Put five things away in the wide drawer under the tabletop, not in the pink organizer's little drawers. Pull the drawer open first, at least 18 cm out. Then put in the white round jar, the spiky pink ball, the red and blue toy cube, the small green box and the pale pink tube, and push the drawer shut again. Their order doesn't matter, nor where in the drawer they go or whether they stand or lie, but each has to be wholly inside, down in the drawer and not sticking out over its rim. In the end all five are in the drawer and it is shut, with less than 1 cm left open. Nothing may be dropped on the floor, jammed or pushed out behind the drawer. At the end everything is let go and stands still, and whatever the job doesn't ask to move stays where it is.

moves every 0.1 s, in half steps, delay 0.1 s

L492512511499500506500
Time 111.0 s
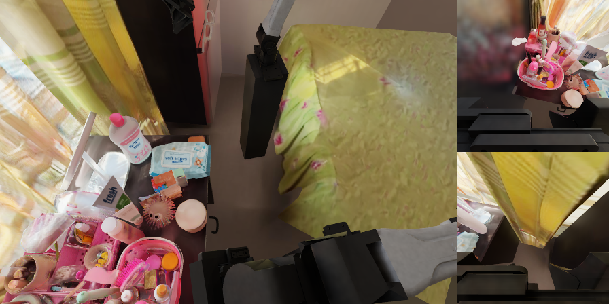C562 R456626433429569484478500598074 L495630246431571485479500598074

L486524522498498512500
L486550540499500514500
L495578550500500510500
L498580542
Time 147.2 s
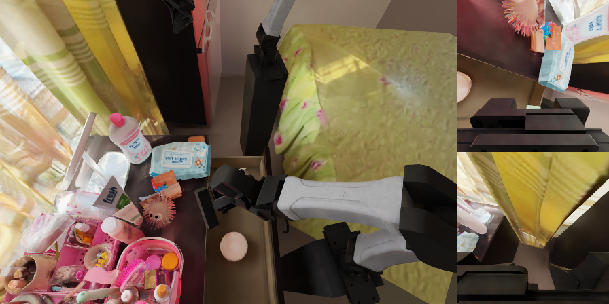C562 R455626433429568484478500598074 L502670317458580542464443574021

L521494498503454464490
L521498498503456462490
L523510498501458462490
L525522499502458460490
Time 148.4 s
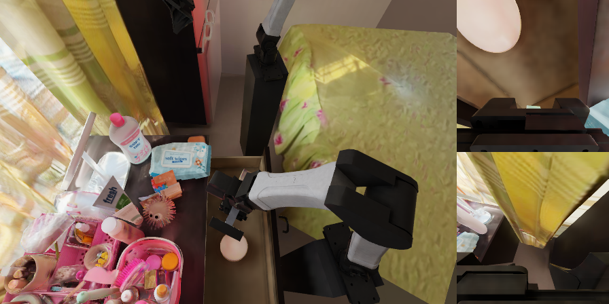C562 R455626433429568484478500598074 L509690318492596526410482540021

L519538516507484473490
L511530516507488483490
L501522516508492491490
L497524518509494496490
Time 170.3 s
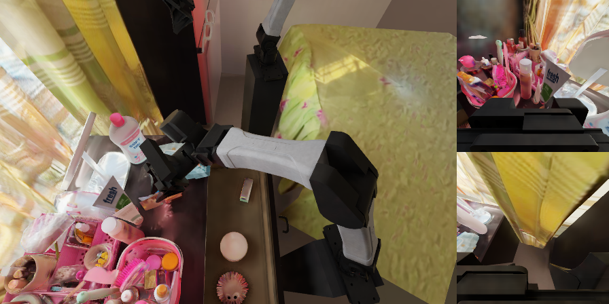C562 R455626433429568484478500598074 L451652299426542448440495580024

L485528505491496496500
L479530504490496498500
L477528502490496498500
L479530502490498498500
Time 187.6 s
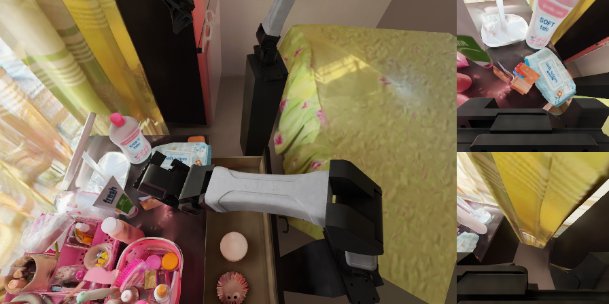C562 R455626433429568484478500598074 L472664307468582547554475581054

L450508484491558527500
L457510482491558525500
L463514481492558523500
L467516483492558523500
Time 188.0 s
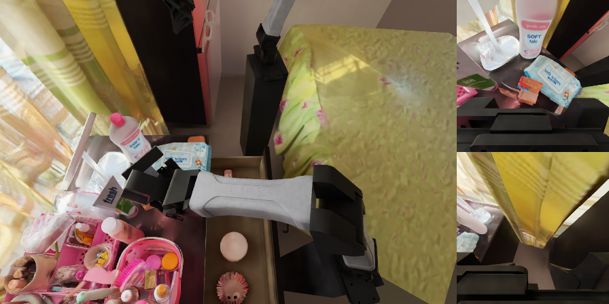C562 R455626433429568484478500598074 L462663305468578554576487564054

L465518493494552521500
L467520502497544518500
L472522507497534514500
L482526511498524508500
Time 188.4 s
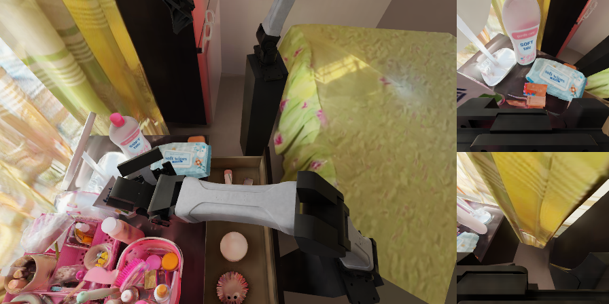C562 R455626433429568484478500598074 L455663305471574560590499544054

L490530510498514502500
L492532511498510498500
L491530513496508497500
L493530515496506497500
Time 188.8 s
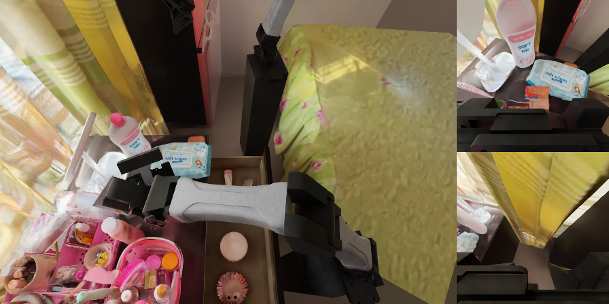C562 R455626433429568484478500598074 L452664306472574562591501541054

L495530515496506497500
L497530514496506497500
L497528514496506497500
L500524512496506497500
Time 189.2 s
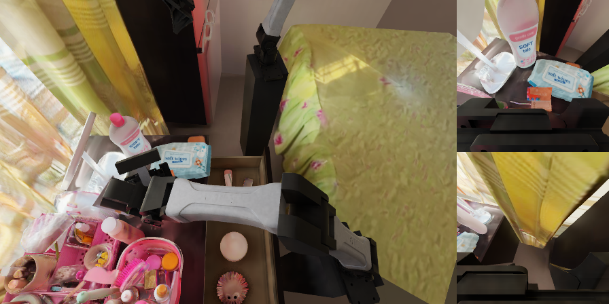C562 R455626433429568484478500598074 L451666306472574561591501540054

L500522512498506498500
L502520511
L502520511496504497500
L502520511496504497500
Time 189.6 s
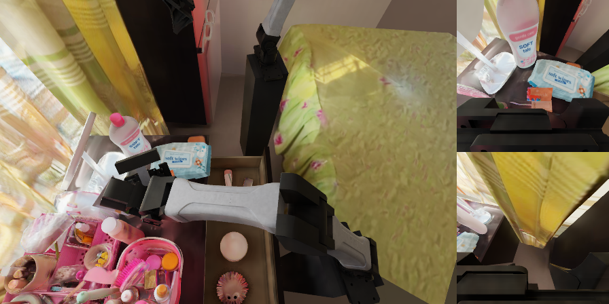C562 R455626433429568484478500598074 L451666306472574562592501540054

L504520509
L505514505
L502506500
L501502496
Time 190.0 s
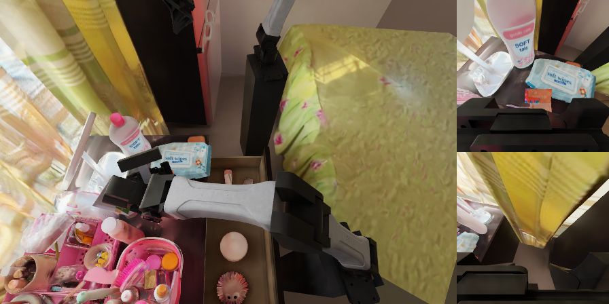C562 R455626433429568484478500598074 L451668308474574562592500538054

L499500496
L499500496
L499500496
L499500496
L499500496
L499500496
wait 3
L493508507500500502500
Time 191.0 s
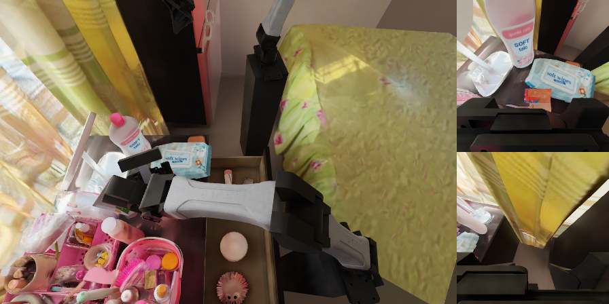C562 R455626433429568484478500598074 L451668308474575561592500538054

L486516518502502502500
L481524527
L479528535
L481520533503502505500
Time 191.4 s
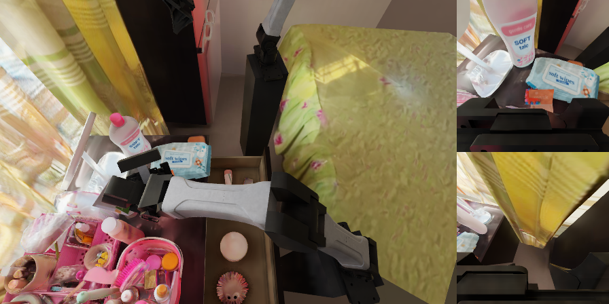C562 R455626433429568484478500598074 L450672309476575561593499537054

L482512531505502507500
L483516527505500505500
L483518527503500505500
L485520526
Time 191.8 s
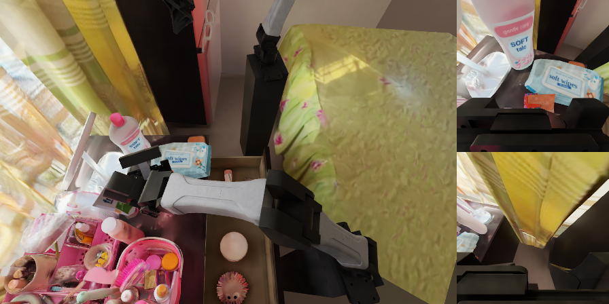C562 R455626433429568484478500598074 L449673312475575562593501536054

L487522526
L489524524
L491528527
L494526521
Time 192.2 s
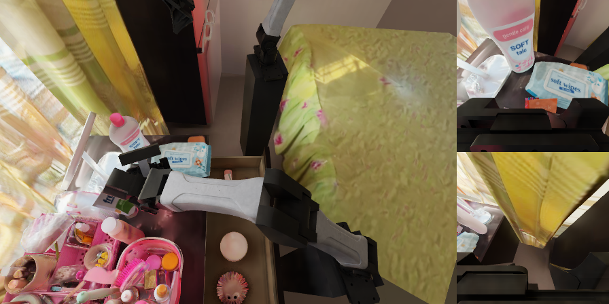C562 R455626433429568484478500598074 L447673314474574562593503535054

L497526518
L497522514
L496516511
L494506509
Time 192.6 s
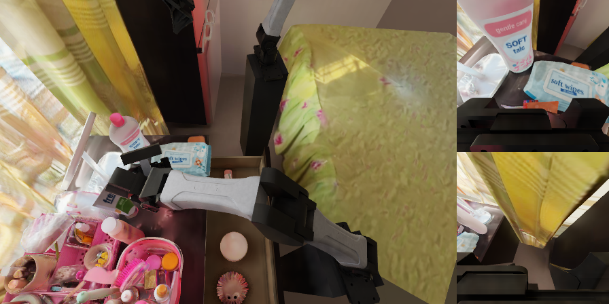C562 R455626433429568484478500598074 L448676315476575562594501535054

L492502509
L492500509
L495502507
L497504506
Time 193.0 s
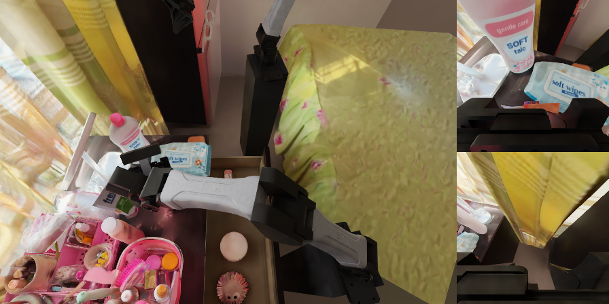C562 R455626433429568484478500598074 L447676316474574562593502536054

L500506502
L502506498
L505508497
L505508497
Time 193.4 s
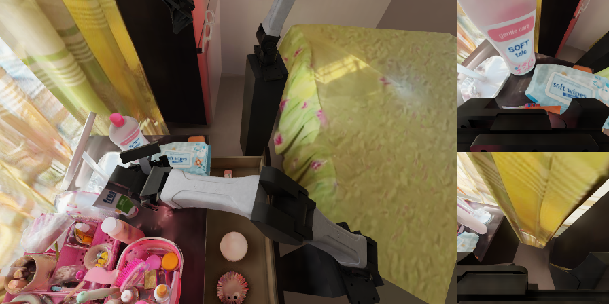C562 R455626433429568484478500598074 L446676317473573563593503536054

L505508497
L505506497
L504504499
hold
hold
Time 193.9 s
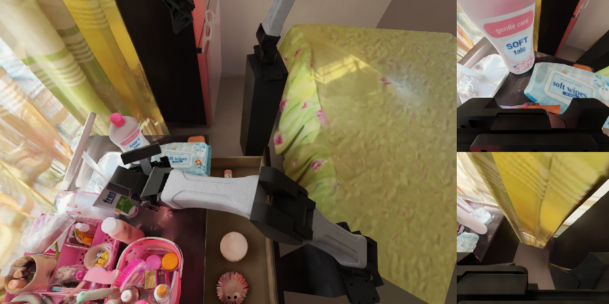C562 R455626433429568484478500598074 L447677316474574562593502536054

hold
L500498498500500500493
L500498498500500500493
L500498500500500500487
L500498500500500500487
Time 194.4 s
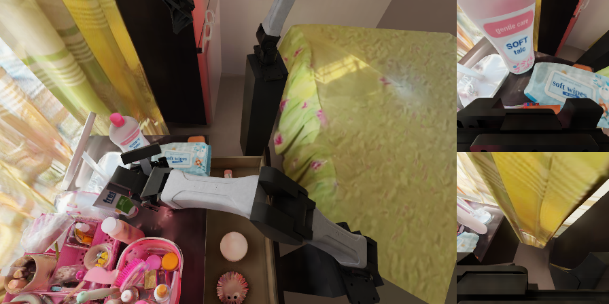C562 R455626433429568484478500598074 L447677316474574562593502536041

L500498498500500500487
L500498498500500500487
L500500498500500500493
L500498500500500500487
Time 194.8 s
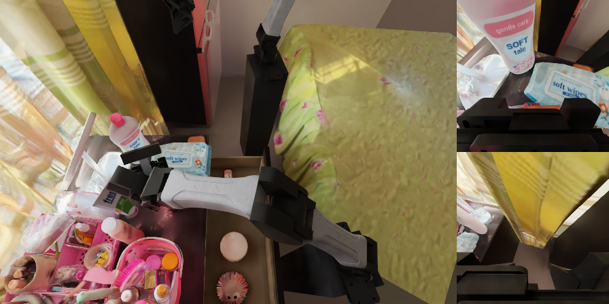C562 R455626433429568484478500598074 L447677316474574563593502537036

L500498500500500500493
L500500500500500498493
L507480497499500494493
L511460496498500489490
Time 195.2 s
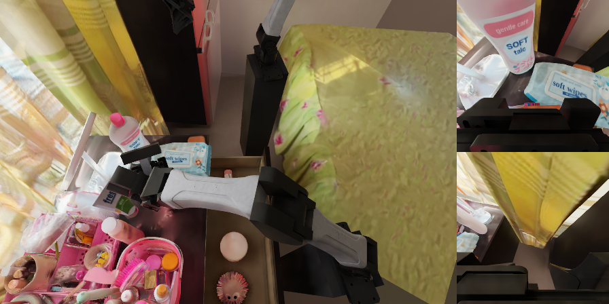C562 R455626433429568484478500598074 L447677316474574562593502537036

L507434495498496491490
L502414492498490498490
L512412482496478497490
L521410474494468497490
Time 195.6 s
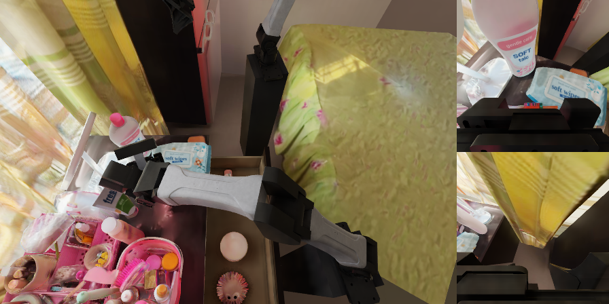C562 R455626433429568484478500598074 L447671316474575561592500539036

L542404463494458497490
L557392456494450499490
L563390457493444503490
L550394461494442509490
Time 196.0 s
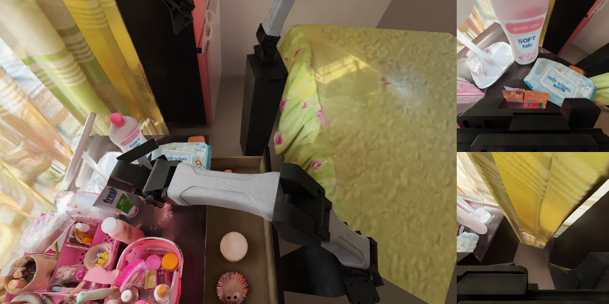C562 R455626433429568484478500598074 L457665308471582549581494558036

L547412466497440516490
L547426468498440520490
L552448471501442525490
L551456477502446531490
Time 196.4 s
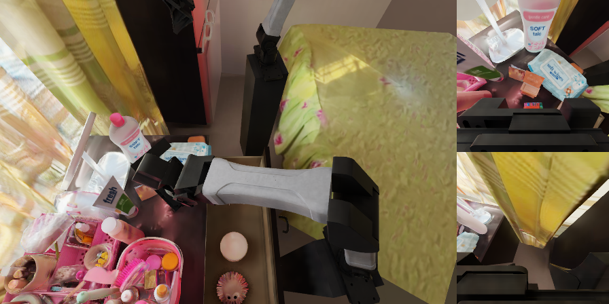C562 R455626433429568484478500598074 L470661302460585534563499578036

L531456488506456534490
L524462492507460536490
L521468496511460541490
L529476495511462539490
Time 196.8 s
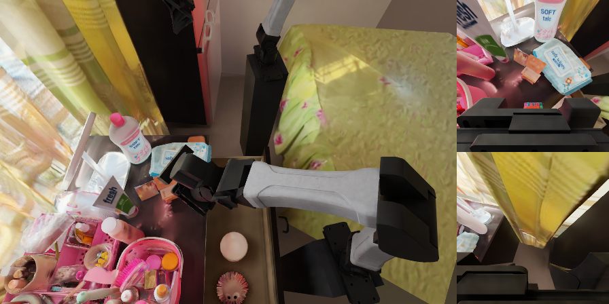C562 R455626433429568484478500598074 L482665299448583523547505588036

L528490501514466535490
L515498509516468536490
L504500511518472534490
L493510515518476532490
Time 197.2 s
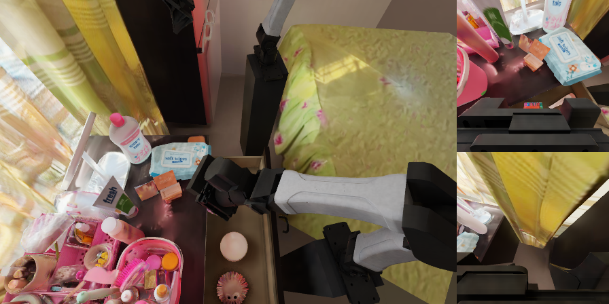C562 R455626433429568484478500598074 L493673297441579515534508594036

L480516519520480532490
L473520521522482533490
L475532522521484528490
L478548520518486522490
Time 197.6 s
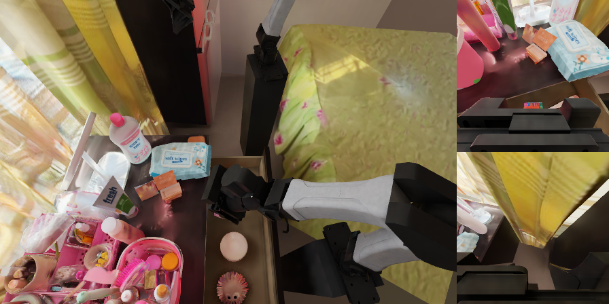C562 R455626433429568484478500598074 L495683297434574513526506596036

L482556519515488517490
L478526520515490517490
L478522520513492517490
L476520520511494518490
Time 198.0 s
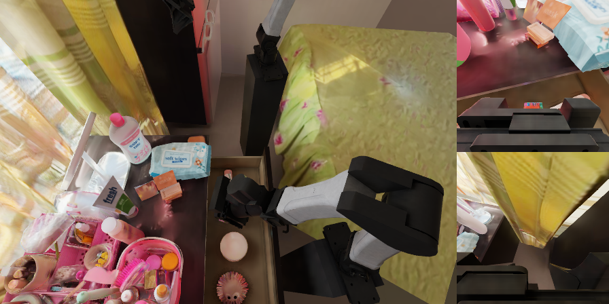C562 R455626433429568484478500598074 L497694297433574512521504598036

L481530517510496514490
L490526512506496509490
L488516510506498509490
L483504513506498509490
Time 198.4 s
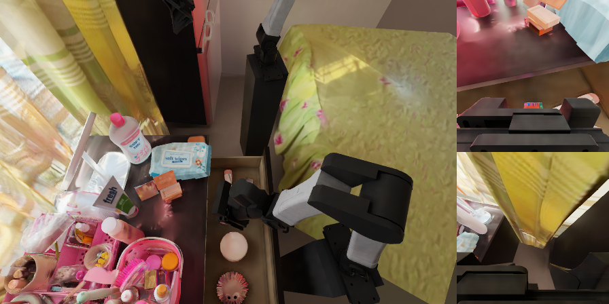C562 R455626433429568484478500598074 L498702297433574511520504598036

L486504511505498507490
L490504508503500505490
L492504509
L492504509503500505490
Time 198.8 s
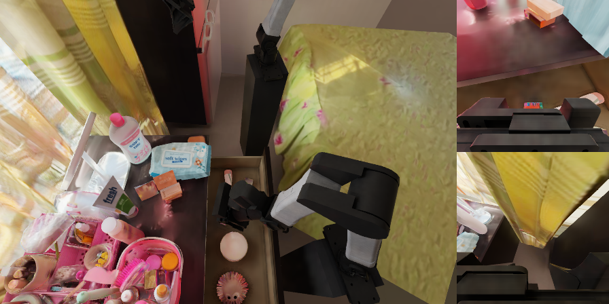C562 R455626433429568484478500598074 L498705297434574510520504598036

L492504509
L495504507503500505490
L494500509
L492496511
